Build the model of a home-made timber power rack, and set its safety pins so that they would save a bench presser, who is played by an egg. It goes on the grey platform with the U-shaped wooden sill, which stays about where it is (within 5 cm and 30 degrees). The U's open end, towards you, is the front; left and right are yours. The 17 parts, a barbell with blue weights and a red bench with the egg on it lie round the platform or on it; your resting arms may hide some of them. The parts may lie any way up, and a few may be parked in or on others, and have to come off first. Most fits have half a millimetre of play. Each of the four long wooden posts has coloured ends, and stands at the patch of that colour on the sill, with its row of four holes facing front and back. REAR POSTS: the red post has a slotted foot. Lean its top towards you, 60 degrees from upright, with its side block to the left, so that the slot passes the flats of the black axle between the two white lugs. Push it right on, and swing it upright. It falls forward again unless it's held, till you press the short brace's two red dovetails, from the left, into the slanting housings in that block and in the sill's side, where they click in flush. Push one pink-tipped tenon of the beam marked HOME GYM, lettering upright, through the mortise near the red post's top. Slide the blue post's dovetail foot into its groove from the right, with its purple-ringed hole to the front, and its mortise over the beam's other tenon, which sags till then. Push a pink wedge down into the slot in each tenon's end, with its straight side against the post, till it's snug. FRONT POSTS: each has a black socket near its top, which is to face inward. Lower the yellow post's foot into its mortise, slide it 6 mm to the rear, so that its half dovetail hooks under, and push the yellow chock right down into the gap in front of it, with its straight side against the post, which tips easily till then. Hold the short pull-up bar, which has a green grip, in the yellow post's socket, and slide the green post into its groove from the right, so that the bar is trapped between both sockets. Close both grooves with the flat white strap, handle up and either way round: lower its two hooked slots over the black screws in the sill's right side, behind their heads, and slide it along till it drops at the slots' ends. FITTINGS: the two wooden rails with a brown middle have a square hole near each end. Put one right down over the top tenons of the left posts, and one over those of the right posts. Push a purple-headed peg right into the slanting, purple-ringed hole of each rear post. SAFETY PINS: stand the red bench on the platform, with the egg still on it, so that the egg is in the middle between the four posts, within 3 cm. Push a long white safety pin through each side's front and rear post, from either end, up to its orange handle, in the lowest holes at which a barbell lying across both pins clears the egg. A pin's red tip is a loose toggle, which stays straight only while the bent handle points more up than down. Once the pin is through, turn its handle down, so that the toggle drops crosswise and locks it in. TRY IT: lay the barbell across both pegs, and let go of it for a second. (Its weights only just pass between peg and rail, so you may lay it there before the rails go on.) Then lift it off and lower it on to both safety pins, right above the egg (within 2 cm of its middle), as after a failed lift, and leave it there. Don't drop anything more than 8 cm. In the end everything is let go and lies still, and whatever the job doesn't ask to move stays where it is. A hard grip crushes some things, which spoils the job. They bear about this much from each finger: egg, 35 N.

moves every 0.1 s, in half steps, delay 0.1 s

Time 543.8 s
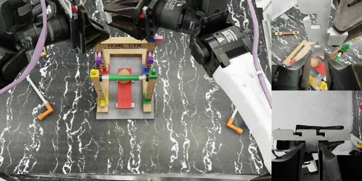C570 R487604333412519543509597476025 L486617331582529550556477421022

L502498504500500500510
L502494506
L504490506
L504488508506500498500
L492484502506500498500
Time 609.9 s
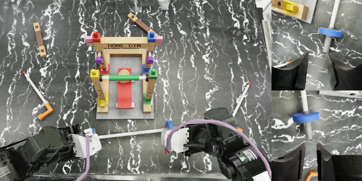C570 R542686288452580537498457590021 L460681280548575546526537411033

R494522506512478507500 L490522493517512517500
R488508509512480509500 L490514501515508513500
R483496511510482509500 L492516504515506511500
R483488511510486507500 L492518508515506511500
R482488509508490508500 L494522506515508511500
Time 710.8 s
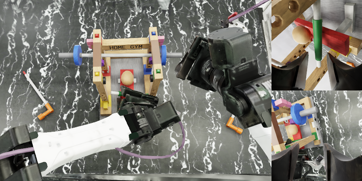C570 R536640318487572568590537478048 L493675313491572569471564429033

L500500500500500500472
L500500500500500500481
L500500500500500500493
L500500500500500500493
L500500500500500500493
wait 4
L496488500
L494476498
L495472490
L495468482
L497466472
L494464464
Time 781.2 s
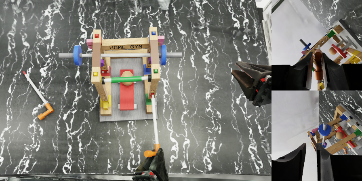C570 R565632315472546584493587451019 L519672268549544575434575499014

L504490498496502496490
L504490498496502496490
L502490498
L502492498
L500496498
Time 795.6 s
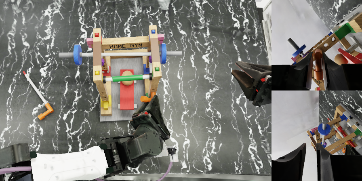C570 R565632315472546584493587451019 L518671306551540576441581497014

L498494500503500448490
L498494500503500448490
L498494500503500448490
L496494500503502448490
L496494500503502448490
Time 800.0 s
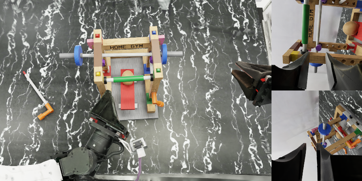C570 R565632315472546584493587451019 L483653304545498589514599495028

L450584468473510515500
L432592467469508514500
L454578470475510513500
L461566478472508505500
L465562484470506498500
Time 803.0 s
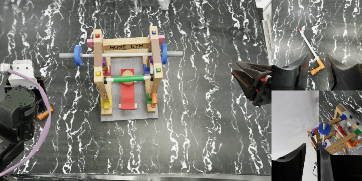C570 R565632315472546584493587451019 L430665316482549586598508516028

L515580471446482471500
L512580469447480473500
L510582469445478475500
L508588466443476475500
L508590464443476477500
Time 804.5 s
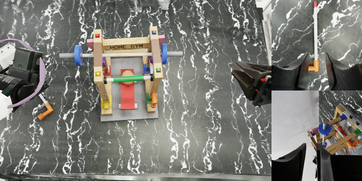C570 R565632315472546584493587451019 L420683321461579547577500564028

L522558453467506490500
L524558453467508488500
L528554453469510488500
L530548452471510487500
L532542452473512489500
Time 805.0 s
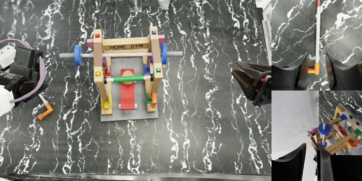C570 R565632315472546584493587451019 L419686321459580544575502567028

L534540452473512489500
L532542452471514489500
L532542452471514489500
L528538455473512489500
L524532457478512491500
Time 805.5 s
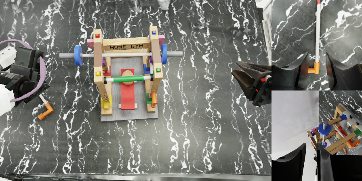C570 R565632315472546584493587451019 L420688320462583540575503566028

L518522467484508495500
L509516476488506497500
L501512482492502500500
L497508490
L496504496
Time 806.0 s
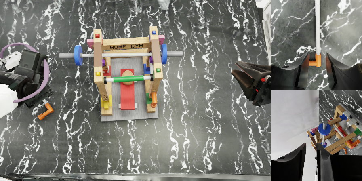C570 R565632315472546584493587451019 L423691315466587535578505563028

hold
L498498504
L498498504
L498498504
L498498504
L498498504
L498498504
L498498504
L498498504
L496508506502502500509
L494518508502502500509
L493524512502502500507
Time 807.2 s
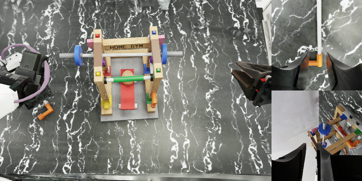C570 R565632315472546584493587451019 L423692315466587535578506562037

L491526512
L493516514
L493512514506500498500
L493512512506498498500
L493512510
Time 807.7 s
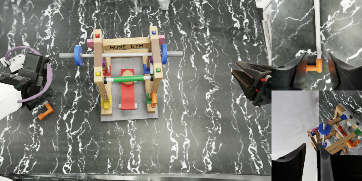C570 R565632315472546584493587451019 L422696316466587536579507560037

L493514510
L491514512
L493512510
L492508508
L494504506
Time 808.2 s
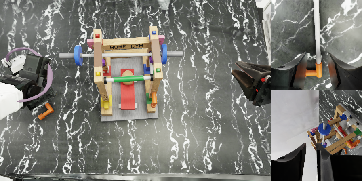C570 R565632315472546584493587451019 L422698317465587536579507561037

L494502506
L494502504
L494502504
L496500502
hold
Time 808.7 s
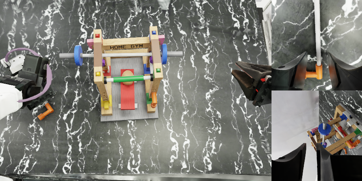C570 R565632315472546584493587451019 L421698317465586536579506562037

hold
hold
L502500500500502498462
L504500500500502498462
L502500500500502498475
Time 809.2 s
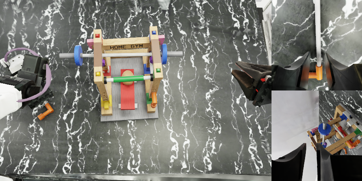C570 R565632315472546584493587451019 L421698318465586537579506561008

L502500500500500500493
L502500500500500500492
L502500500500500500492
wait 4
R500500500500500500513 L500478500
R500500500500500500513 L498458498
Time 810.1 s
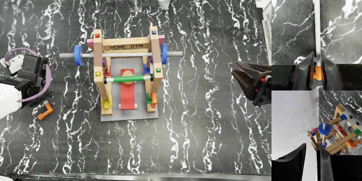C570 R565632315472546584493587451022 L421698318465586537579506561008

R500500500500500500510 L502432494500498496492
L504408494502496492492
R488496493506498492500 L514392493505496484492
R475492485513496485500 L517390483507494478492
R467488480519496477500 L523396473503490472492
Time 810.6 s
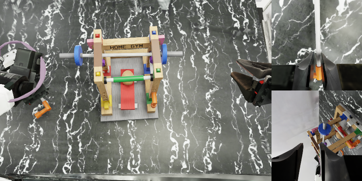C570 R564631314472545585495588452031 L423685317471587538579500561008

R475494483517498479500 L517426473501490478492
R486500493517500477500 L525426477501492476492
R492508500517502475500 L531426476505494476492
R486512501519500471500 L539410476507494472492
R490508501517502475500 L533418486511494475492
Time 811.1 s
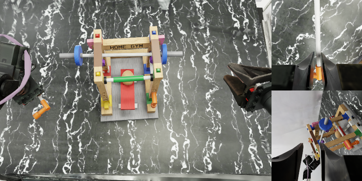C570 R557629311473539588507592462031 L427673313482590539577488563008

R494500502519502473500 L537416488513494473492
R496500506521502473500 L543420486511496473492
R492502506523502471500 L553412485512498469492
R496504506519502475500 L546422492513498475492
R496500508521502475500 L550420493515500473492
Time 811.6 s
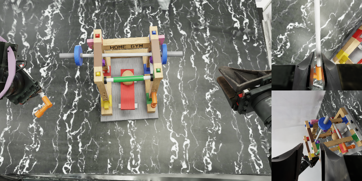C570 R553628310474532591521594473031 L434659311495588546573472562008

R499496512523504473500 L552420493515500471492
R491498512524502469500 L562410495516500467492
R497498510521504475500 L550424497515500473492
R499494512523504475500 L554422499517500473492
R501494514525506473500 L558422503517502471492
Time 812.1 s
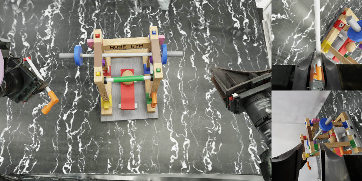C570 R550627310476525594533593484031 L441649311506585553569458559008

R493494512527504471500 L568412505518504467492
R489490513528504469500 L577402510520504463492
R491486514530506468500 L579402514522504461492
R493484516532508468500 L581404518522504459492
R489482519534508464500 L585406524522504459492
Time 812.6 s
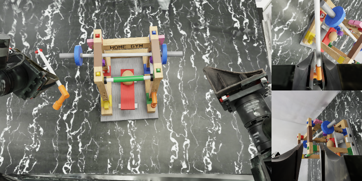C570 R545625311475515596548588499031 L453638311522579558563443553008

R487478519538510462500 L590404529522504457492
R491478516532510468500 L576414530518504463492
R491478516534514468500 L572424532516504463492
R489478519536516468500 L570428531514504465492
R481480517536516466500 L576428530514506463492
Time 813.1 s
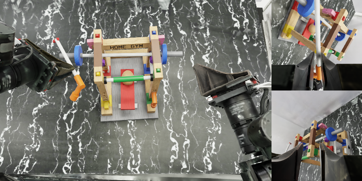C570 R538621312475499597564575517031 L466629315537570561552430549008

R481478515534518468500 L582424532514508461492
R483472513534520468500 L582426536514506461492
R483474511535522470500 L582428536512506461492
R478478507533524470500 L584432538512506461492
R476476505533526470500 L584434538510508459492
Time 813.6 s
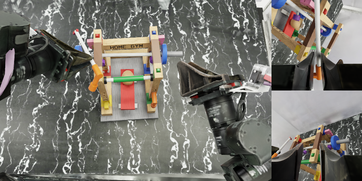C570 R530618313476487596576559527031 L477625319548564560543423547008

R468480500531528470500 L582440540508508460492
R464482496529532471500 L580442540506508460492
R461492490523532473500 L580448540504508460492
R463496488519534475500 L578452538504508460492
R467500486513534481500 L576466544500508458492
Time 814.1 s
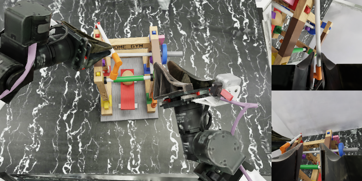C570 R516617311480476595588539528031 L488626326558558557532419550008

R471500487509532486500 L570476546496506460492
R488494491508526492500 L556474539498506466492
R492484496506524498500 L539466524503504474492
R490478499506520502500 L525454511507504480492
R480484499502516502500 L516446505511504481492
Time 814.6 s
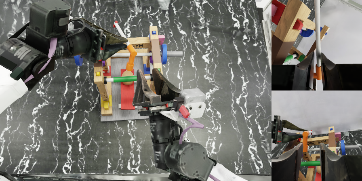C570 R509619309488474596593530519031 L496629332565554553523419555008

R482494499500512498500 L514452503509504486492
R490494506500510498500 L512454503509502488492
R495490512500508500500 L512456503509502488492
R491490516500508500500 L510460503509502490492
R491494518498506500500 L508464502510502492492
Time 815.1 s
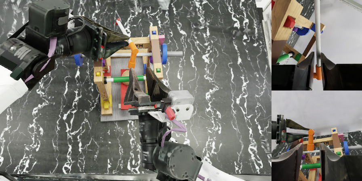C570 R505619309491474596594529517031 L497627332568551553520418553008

R489496519498506500500 L506474502506502494492
R491498518498506500500 L502484498
R495498518498506498500 L500494498
R499502514
R503500510
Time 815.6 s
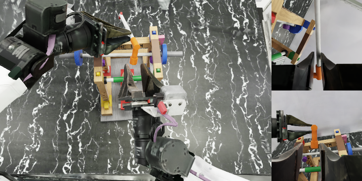C570 R503618311492474596594529516031 L498623333570547554518416551008

R502500508
R502500508
R500498508
R500500508
R500502504
R500506502
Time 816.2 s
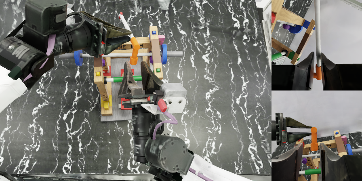C570 R503618312494474596594530514031 L498623333570547554518416551008

R500506502
R500506500
R500504500
hold
hold
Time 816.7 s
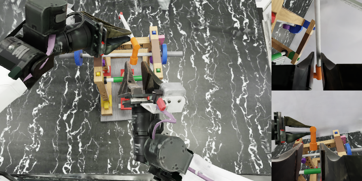C570 R503618313494474597595529513031 L498623333570547554517416551008

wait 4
R501496512
R499492524502498496500
R498488534
R492484534504494498500
R483488523504490498500
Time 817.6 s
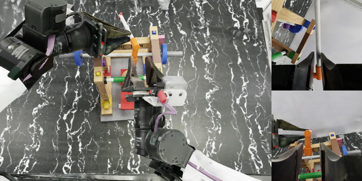C570 R506617317497475597596526510031 L498623332570547554518416551008

R479490517504490500500
R481492515502490502500
R481490515502492504500
R483488515502492504500
R483486517504492504500
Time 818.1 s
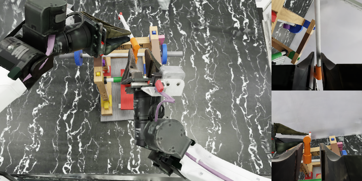C570 R505617320496475597596525510031 L498623332570547554518416551008

R483488517504490504500
R485490511504490504500
R484490505502490506500
R486490501502492506500
R486490501502492506500
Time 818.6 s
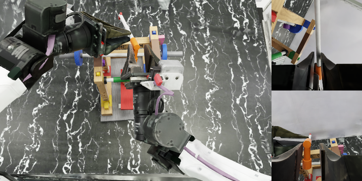C570 R505617322495475597596524511031 L498623332570547554518416551008

R486490501502492506500
R486490499502492506500
R488490499502494506500
R492494500
R496496500
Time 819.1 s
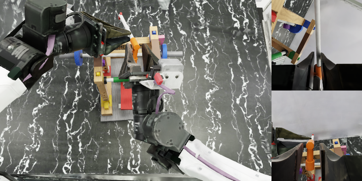C570 R503615323493474596595526514031 L498623332570547554518416551008

hold
hold
hold
R502500500500500498469
R500500500500500498469
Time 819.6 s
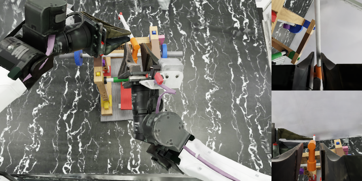C570 R503615323493474596595527515022 L498623332570547554518416551008

R500500500500500498479
R500500500500500500488
R500500500500500500488
R500500500500500500487
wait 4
L500498500502500500514
L502498500502500500511
L502498500502500500509
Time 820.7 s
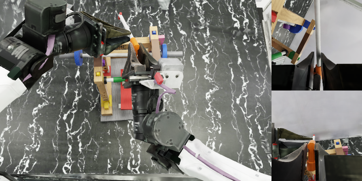C570 R503616323493474596595526514014 L498623333570547554518416551019

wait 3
L492492492
L481486487
L473478479
L469474476
L465480474
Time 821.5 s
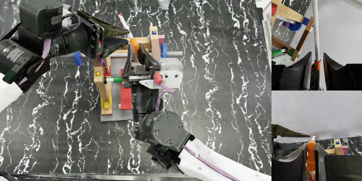C570 R503616323493474596595526514014 L496619330570545555516414549019

L461488472
L445500477496498506500
L431506479497494510500
R482476493504492496490 L415520490499486512500
R463452486507484490490 L410530501499482516500
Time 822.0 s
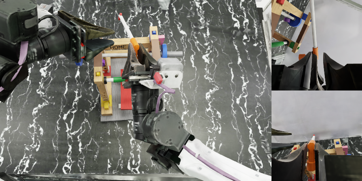C570 R502615323492473596595526516014 L483615326567544560515413548019

R447432481509476484490 L408542509499478518500
R457448482507480484490 L434538511499484516500
R455456476505478478490 L433544513499482518500
R456460470505476474490 L427546512499480518500
R450450466507474472490 L411550513501474520500
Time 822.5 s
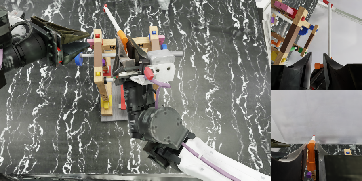C570 R494607322479471593594519527014 L472620327559547566515414549019

R464454470507480478490 L427538512501478518500
R466462468507480476490 L428536508501478518500
R464472466507480472490 L426540508501478520500
R458472460508476470490 L408552507499474522500
R468472466507480476490 L426542508499478518500
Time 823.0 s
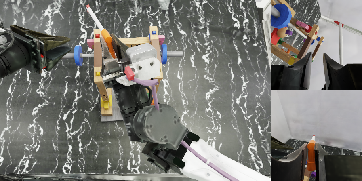C570 R486601317463472588591507540014 L458626327545550574515414549019

R472476463509482476490 L428538504499480518500
R470480463509482474490 L426542498497480520500
R464482458509478472490 L410552495497474522500
R474482465507484478490 L426542496497478518500
R476488465507484478490 L429544490495478518500
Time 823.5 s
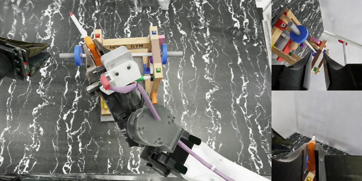C570 R478599312448475582585493552014 L444631326530552580515415550019

R476494463509484474490 L427544488495480518500
R470496457511480471490 L413556482493474522500
R478490463509484478490 L427546488493478518500
R472500459511482473490 L458532494493488514500
R466512454510480465490 L480522501492494508500
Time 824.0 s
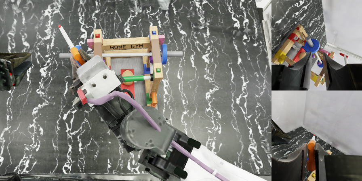C570 R472601308437481575577480560014 L433636323517553583515416551019

R455530444512476457490 L488522503492496506500
R449546441512474453490 L490522505492496506500
R466540458510482463490 L490522503492498506500
R468552462510482461490 L490520503492498504500
R468562464510484459490 L492516500492498502500
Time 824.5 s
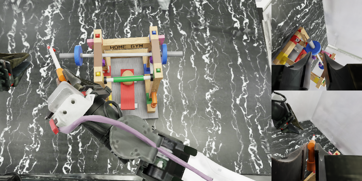C570 R464607299423493564561462569014 L432638324516555582517417553019

R472554467510486465490 L496508500
R470566463510484461490
R474574463512484459490 L498496502
R478566467510488463490 L498492502
R480578463512486461490 L500492502
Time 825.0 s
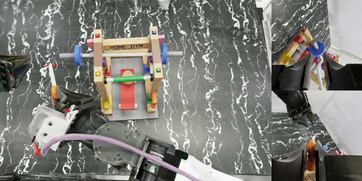C570 R458617292417507555544448573014 L431640324515558580517419555019

R484588461512486457490 L500492502
R488582467512488461490 L502492502
R492596464512488457490 L502492502
R496608464512488453490 L500492502
R502602468512490457490 L500492502
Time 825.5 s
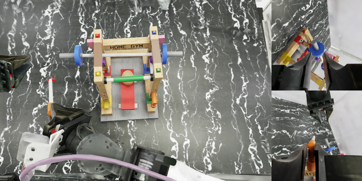C570 R454628286415520548527438573014 L431640324514558580517419556019

R506610466514488453490 L500492502
R510612463516488453490 L500494502
R512594469514490459490 L500496502
R516600465516488455490
R520602465520488451490
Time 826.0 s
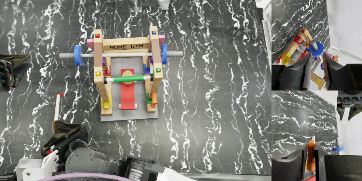C570 R453642279416535542506430571014 L431639324514557581517418555019

R521586475518492459490
R527594471520490455490
R535596474522490451490
R543596470527488447490
R544598468531486442490
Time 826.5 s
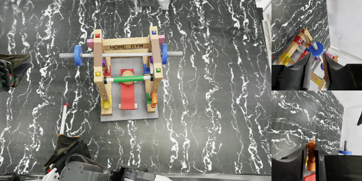C570 R454654271421549536483425564014 L431639324514557581517418555019

R543580480526492455490
R547572486528492455490
R548562490528492457490
R546552492526494461490
R545552488528492461490
